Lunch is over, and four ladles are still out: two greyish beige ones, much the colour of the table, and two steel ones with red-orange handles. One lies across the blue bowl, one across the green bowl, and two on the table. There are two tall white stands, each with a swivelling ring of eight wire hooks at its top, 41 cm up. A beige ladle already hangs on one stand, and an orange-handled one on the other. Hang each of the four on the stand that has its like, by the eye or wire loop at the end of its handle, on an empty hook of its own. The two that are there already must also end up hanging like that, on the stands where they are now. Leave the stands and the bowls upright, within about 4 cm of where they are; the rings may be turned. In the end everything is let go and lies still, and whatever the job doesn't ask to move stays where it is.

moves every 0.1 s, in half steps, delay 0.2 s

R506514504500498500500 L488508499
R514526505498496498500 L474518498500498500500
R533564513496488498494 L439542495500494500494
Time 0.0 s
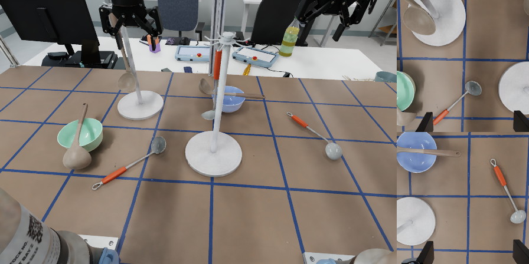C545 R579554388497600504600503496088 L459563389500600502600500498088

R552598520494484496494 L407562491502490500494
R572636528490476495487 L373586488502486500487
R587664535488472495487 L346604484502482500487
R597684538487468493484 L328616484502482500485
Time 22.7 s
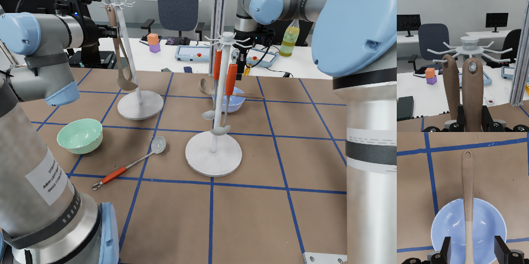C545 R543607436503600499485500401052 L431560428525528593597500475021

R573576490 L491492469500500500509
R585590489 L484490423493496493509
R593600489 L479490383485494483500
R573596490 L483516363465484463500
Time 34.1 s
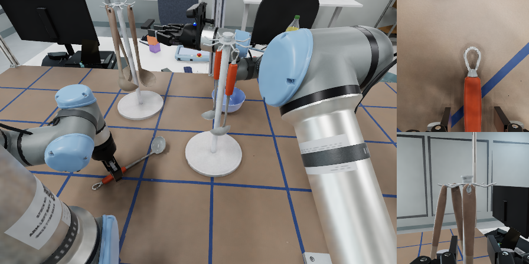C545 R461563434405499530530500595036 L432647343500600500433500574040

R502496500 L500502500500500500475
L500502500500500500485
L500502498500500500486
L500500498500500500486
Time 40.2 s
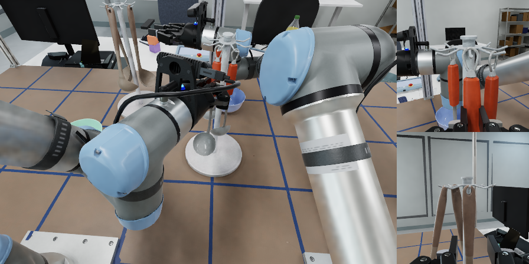C545 R461562434405498530530500595036 L512563355543516589590500456015

L507510513510500495490
L503506508506500498490
L502504504
hold
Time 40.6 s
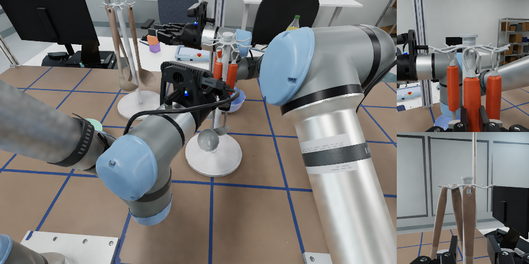C545 R461562434405498530530500595036 L513564358544510589590500456015

hold
hold
hold
hold
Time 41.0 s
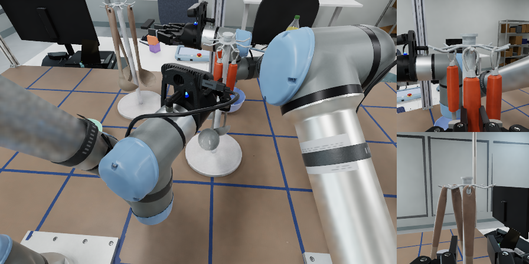C545 R461562434405498530530500595036 L513564358544509590590500456015

hold
L500500498500500500516
L500500498500500500516
L490498481500500500516
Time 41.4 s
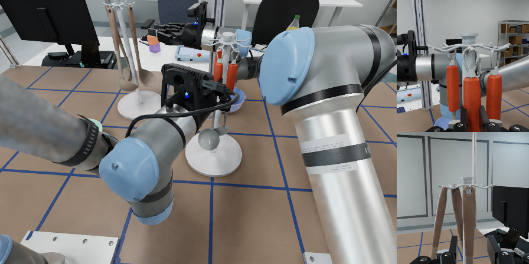C545 R461562434405498530530500595036 L513564358544509590590500456015

L481496463500500500516
L464492427500500500512
L450488398
L450488400
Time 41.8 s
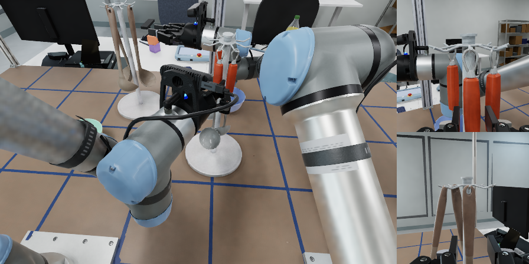C545 R461562434405498530530500595036 L512564355544509590590500456031

L455490409
L469494436
L481498461
L488500479
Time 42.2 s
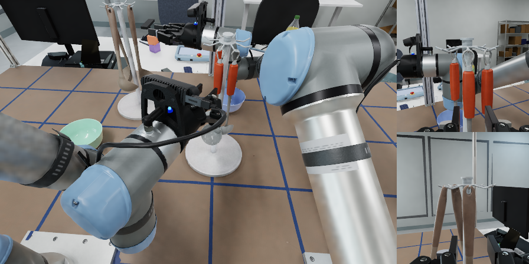C545 R461562434405498530530500595036 L506563344544509590590501456031

L493500489
L498500494
hold
hold
